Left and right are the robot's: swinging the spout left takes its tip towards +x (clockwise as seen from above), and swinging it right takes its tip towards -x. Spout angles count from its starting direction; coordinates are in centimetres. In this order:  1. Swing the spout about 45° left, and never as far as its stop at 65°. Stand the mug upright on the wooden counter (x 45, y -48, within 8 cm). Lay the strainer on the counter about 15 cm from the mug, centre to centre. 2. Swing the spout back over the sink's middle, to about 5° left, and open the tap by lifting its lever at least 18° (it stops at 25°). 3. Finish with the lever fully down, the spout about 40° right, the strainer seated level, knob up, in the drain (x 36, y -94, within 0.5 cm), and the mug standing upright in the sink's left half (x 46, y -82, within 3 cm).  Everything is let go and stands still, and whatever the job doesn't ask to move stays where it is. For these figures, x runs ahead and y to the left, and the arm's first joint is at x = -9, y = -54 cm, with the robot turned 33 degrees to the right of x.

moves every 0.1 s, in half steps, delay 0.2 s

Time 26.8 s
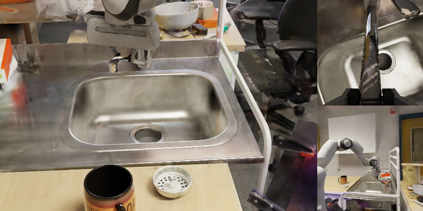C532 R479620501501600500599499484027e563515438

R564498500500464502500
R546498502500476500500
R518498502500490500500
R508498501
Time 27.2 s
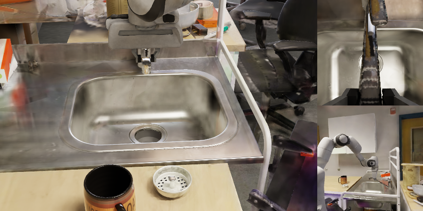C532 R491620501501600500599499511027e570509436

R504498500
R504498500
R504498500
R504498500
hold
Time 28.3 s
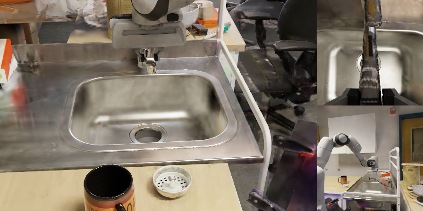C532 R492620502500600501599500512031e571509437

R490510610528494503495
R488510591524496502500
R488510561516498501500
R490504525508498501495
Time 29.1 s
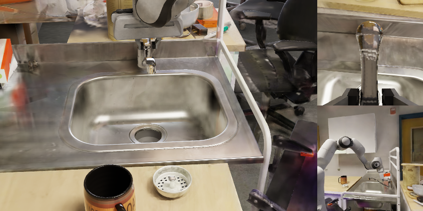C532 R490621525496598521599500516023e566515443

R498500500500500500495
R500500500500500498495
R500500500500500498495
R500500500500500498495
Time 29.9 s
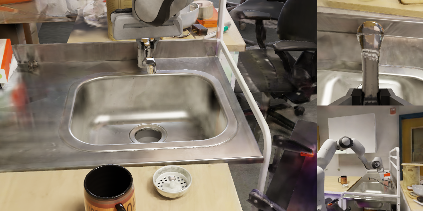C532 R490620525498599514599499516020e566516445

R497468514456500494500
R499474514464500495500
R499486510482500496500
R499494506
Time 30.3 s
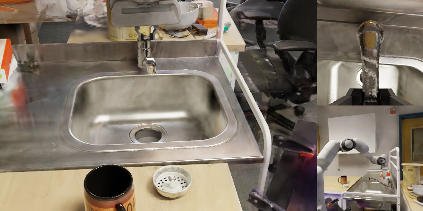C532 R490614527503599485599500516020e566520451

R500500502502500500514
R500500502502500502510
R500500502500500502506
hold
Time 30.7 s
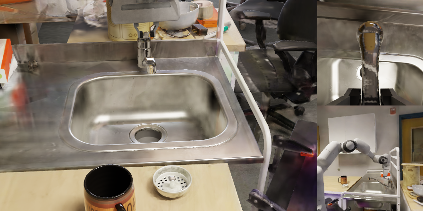C532 R490614527503598483599499516033e566523453

R500500500500500500505
hold
hold
hold
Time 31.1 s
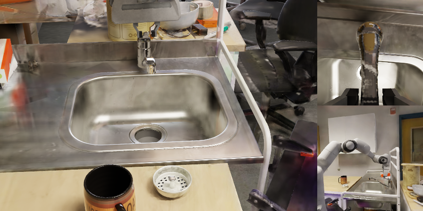C532 R490614528503599483599500516027e566522453

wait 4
R500500500500500500495
R500500500500500500495
R500500500500500500495
R500500500500500500495
R500500500500500500495
R500500500500500500495
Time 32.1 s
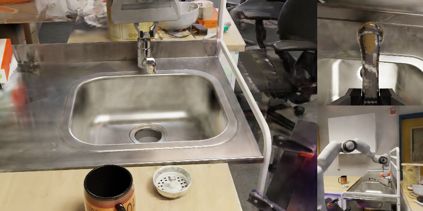C532 R490614527503599483599500516019e566522453

R500500500500500500495
R500500500500500500495
R500508496510500503508
R503516490522500504500
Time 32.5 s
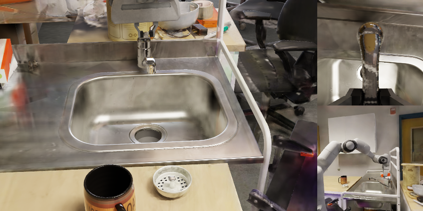C532 R490614527503599483599500516020e566521452

R503528486538500505500
R504538482546500506500
R503536486542500506500
R501530490532500507500
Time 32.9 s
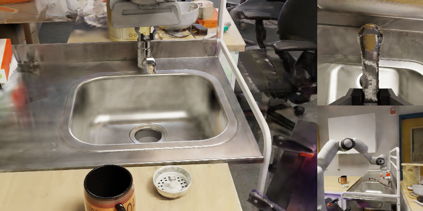C532 R490617526500600506599499516020e567517447

R501520494518500504500
R500514496514500503500
R500512496506500501500
R500512496
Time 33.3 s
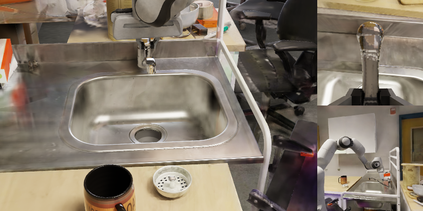C532 R490621525496597522599500516020e566515442

R500510496
R500510496
R500510496
R500510496
R500510496
R500510496
R500508496498500498514
R500506498498500498512
R500502474492502499520
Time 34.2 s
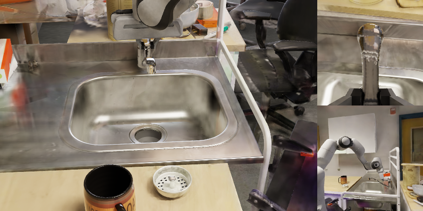C532 R490622524497597523599499516028e566514442

R500492454486502501510
R505490418474504498507
R509488404470506497500
R508492416474504498500
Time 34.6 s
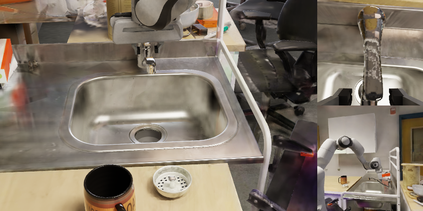C532 R491622515498599514599500514044e567513440

R504492438480504498500
R518496476490492499486
R528496499498482500486
R551496513500470502500
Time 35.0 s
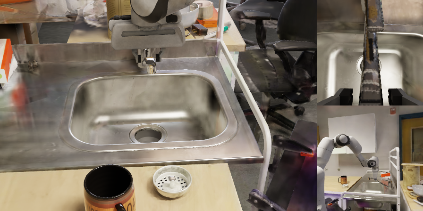C532 R492621502501600499599499514032e571509437

R565498518500460500500
R572498525500456500500
R568498530502456502500
R561498536500458502500
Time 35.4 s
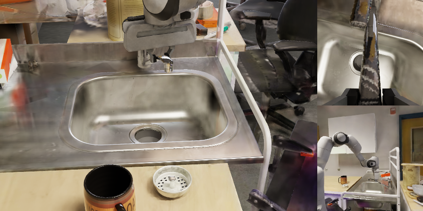C532 R504621505501600499592499540028e576506437

R561498540500458500500
R556498545500456500500
R552496547500456500500
R539496538500468502500
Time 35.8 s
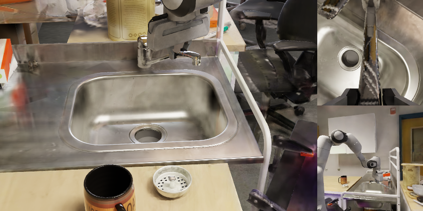C532 R516621512501600499574500567028e581505439

R526498526500480500500
R507498511500490500500
R502498504
R502498504
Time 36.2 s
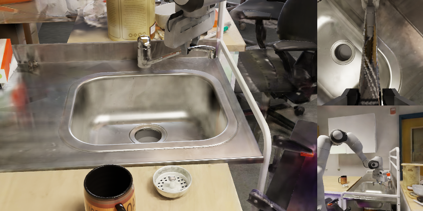C532 R521621517501600499562500578028e583505441

R502498504
R502498504
R502498504
R502498504
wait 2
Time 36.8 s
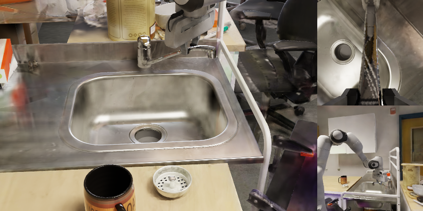C532 R521621518501600499562500579028e583505441

hold
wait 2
R498474500500500500519
R498450498500500500519
R498436476500506500511
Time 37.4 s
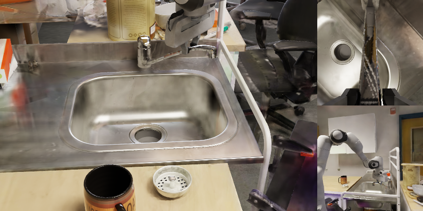C532 R521618518501600500562500579043e585503439

R496446453500512500500
R490478411500520500500
R484496384500528500500
R484504362500532500500
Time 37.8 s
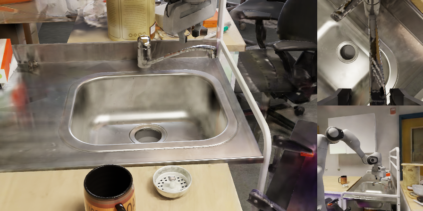C532 R520609510501600499568500573045e589499432

R482500362502534500500
R484498364502534500500
R484500364502534500500
R484506362500534500500
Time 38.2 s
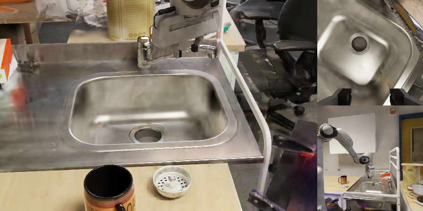C532 R515609479501600499586499552046e595495419

R484508362500534502500
R482514364500534502484
R484520366500534502484
R484530366500534500493
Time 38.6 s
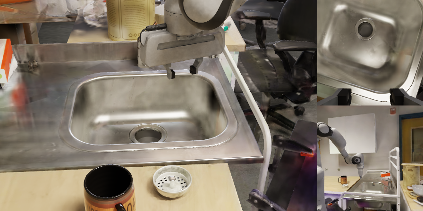C532 R512611451501600499596500529028e599493411

R484536368500536500510
R486544370502536500500
R483550374500534502500
R485552382500532502500
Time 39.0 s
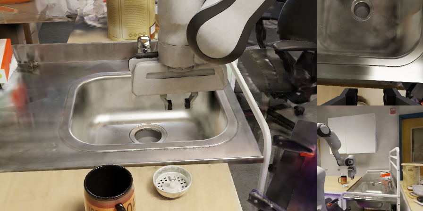C532 R509618427501600499600499507028e597494407

R484546392500530500500
R489534423502522500500
R491522447500514500500
R498510480500508500500
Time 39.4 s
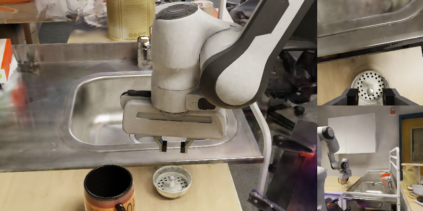C532 R506627404500600499599499486028e590495407

R499504492
hold
hold
hold
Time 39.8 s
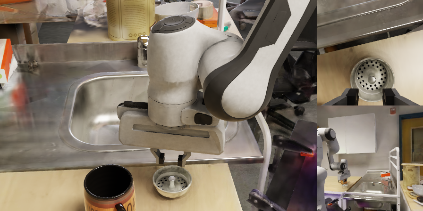C532 R505628402500600499599500483028e586496408

R504522500
R506540501
R504556500
R502554500
R500544500
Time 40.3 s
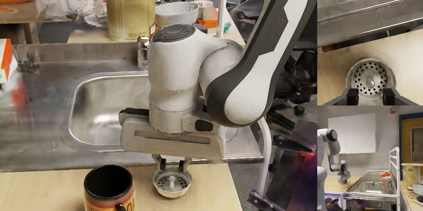C532 R506636402501600499599499483028e581498411

R498536500
R498518500500500502472
R498506500500500502472e495502491
R500498498500500500486e503498488
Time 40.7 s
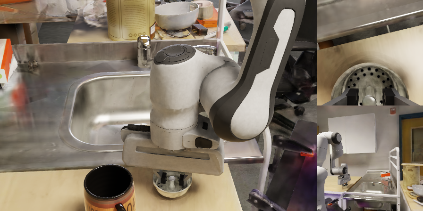C532 R506642402500600499599499483014e575501413

R502498498500500500486
R502498500500500500487
hold
hold
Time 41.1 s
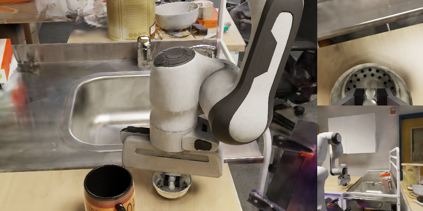C532 R506642402500600499599499483014e575501413

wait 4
R500472502
R500446504
R498432526502498500490
R496442548500496498490
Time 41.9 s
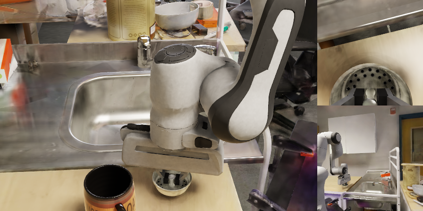C532 R506637403500600499599500483014e578499412

R488478593500494498490
R479498621498492498490
R476512636500490500490
R476512636498490500490
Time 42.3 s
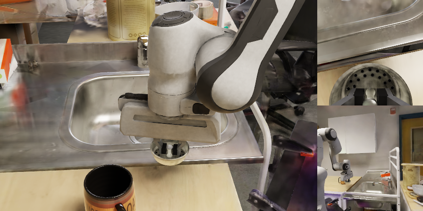C532 R504629419500600500599500487014e585497413

R474512634500490500490
R476516634500490498490
R474532632500488498490
R474542630500488498490
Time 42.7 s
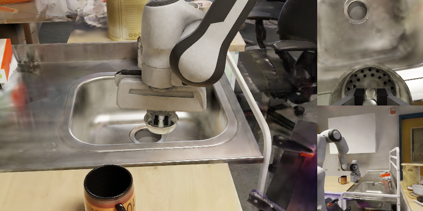C532 R499632447500600500600500494014e579501423

R476556626500490500490
R477564622500490500490
R477576616500490500490e442570567
R476584614500490498490e444578565
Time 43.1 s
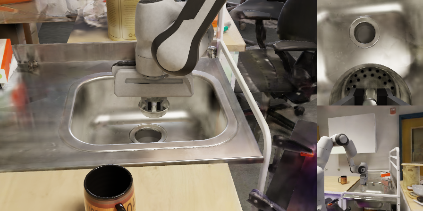C532 R495644477500600500600500502014e568512439

R477594602500490500490
R479600595498490500490
R488608567
R490614539
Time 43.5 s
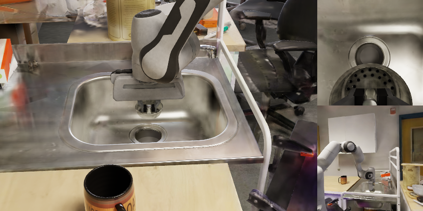C532 R491663497500600499600500509014e559529451

R491594509
R496570504
R497548506
R500550504
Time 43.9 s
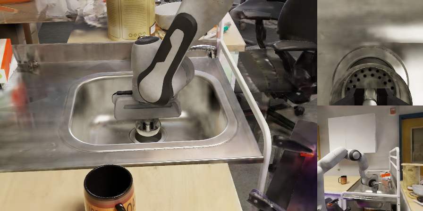C532 R490680499500600499600500510014e554542458

R500548502
R500538502
R498516502
R498504502
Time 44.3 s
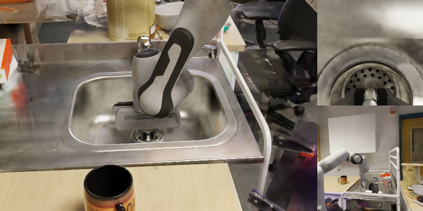C532 R491688499500600499600500510014e552549459

R500502502502500498514
R502502502502500498514
R502502500500500500514
hold
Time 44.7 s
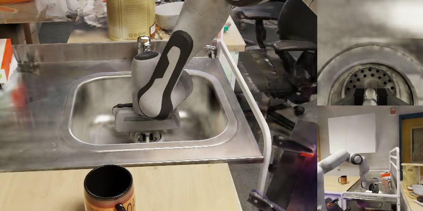C532 R490689500500600500600500510029e551550459

hold
hold
hold
hold
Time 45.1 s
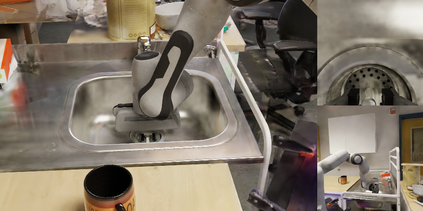C532 R490689500500600499600500510026e551550459

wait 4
R500476500
R500452500
R501412488500500498511
R502390476500500498511
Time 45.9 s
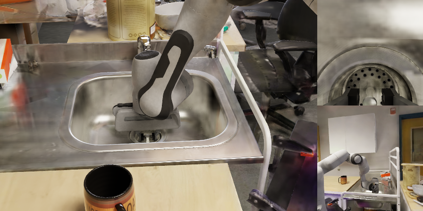C532 R490685500499600500600501510026e552545458

R502396438500500498506
R502412408
R500428386
R500426390
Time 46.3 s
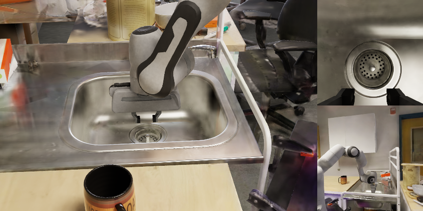C532 R489663486501600499599499510037e558527448

R502424392
R504426390
R500426388
R500426390
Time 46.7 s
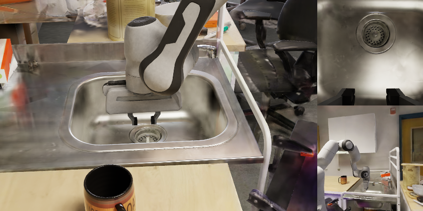C532 R489648463500600500599500510037e563514435

R502428390
R502430388
R502432386
R500434386
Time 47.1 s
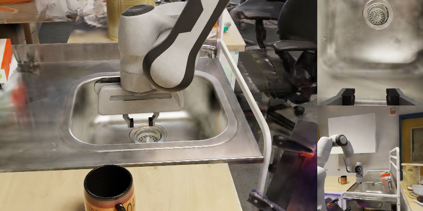C532 R488633440500600500599500510037e572504423

R501438384
R501442384
R501444382
R501444382
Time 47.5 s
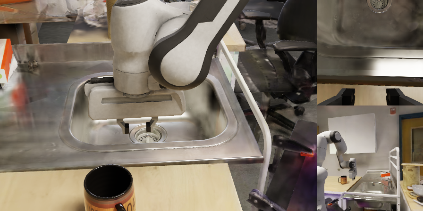C532 R487621416500600500599500510037e580499413

R501446380
R499446379
R500452390
R499456398
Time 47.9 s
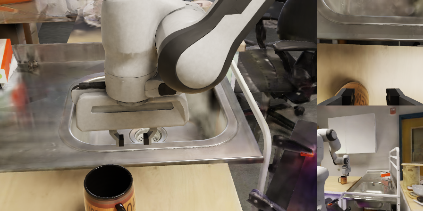C532 R487611394500600500599500510037e585496407

R501468428
R501478450
R502490482
R503496494
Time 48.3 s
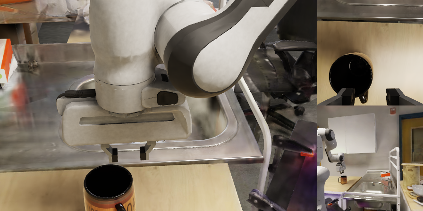C532 R486604377500600500600500510037e588496403

hold
hold
R503524508
R503548516
R500582518
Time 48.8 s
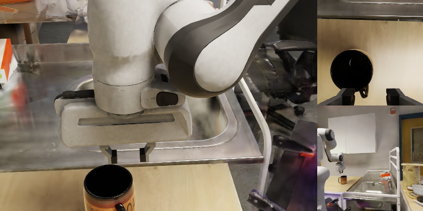C532 R487606378501600500600499509037e585497404

R497594512
R498578504
R498556500
R498522500500500502463
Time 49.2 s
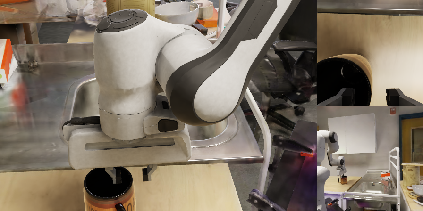C532 R487623380501600499600499510037e578499406

R500506498500500502463
R500498500500500500479
R500498500500500500492
R500498500500500500492
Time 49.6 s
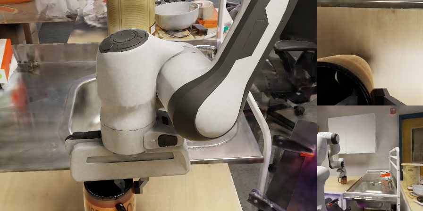C532 R487625380500600499600500510009e576500406

R500498500500500500492
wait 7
R500476502
R499452506
R495438532
R495444558
R489476599
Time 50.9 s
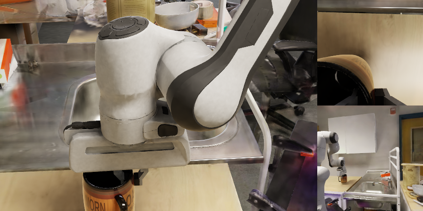C532 R487617382500600500600500510009e579499406

R487494619
R486506629
R484504627
R482502627
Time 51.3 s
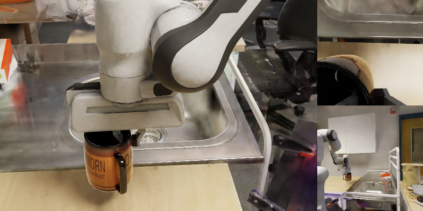C532 R485613405501600500600499509009e583497410

R482502629
R482502629
R482502627
R482504629
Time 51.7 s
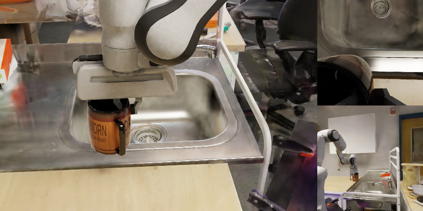C532 R482613432500600499600500509009e580499416

R482506631
R483526623
R484544613
R487584579
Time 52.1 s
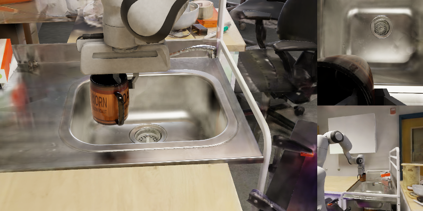C532 R479615459500600499600500509009e574503425

R489608553
R492630517
R496632502
R496624496
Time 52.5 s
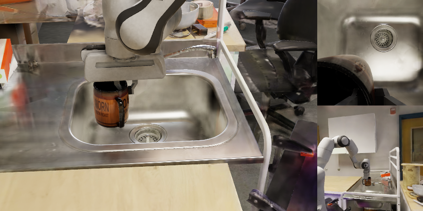C532 R478639470501600499600499510009e562514435

R496616498e440566515
R496586502e455552508
R496562502
R496536500
